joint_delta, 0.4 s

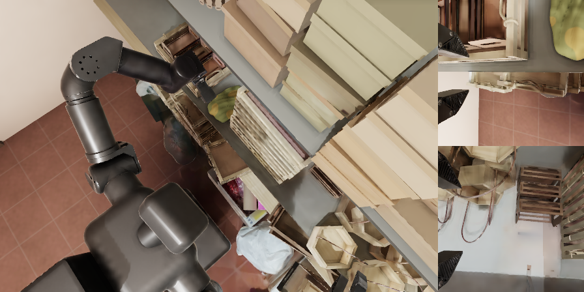R joints 80 -41 -89 -135 2 -16 22, 368 -449 696, 94 16 -31, 29 10 95, 82. L joints 21 134 11 -120 24 43 -63, 409 463 538, 0 44 -90, -100 0 0, 46. Camera 156 -89 1531, 18 22 -96, 78 -63 0

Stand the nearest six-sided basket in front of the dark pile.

R501484517502515514488500 L500500500500500500500501
